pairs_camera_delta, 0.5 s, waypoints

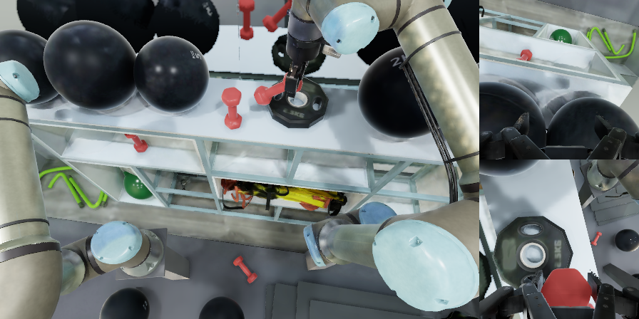R 148 -198 740, 4 47 88, -39 82 -42, 61. L -595 -183 753, 1 -2 100, -100 7 1, 88. Camera 1629, -2 -46 -89

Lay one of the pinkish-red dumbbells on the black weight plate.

R: position x=+70 y=+44 z=+50 rotation rx=+2.4 ry=-3.6 rz=+2.7 grip=-39
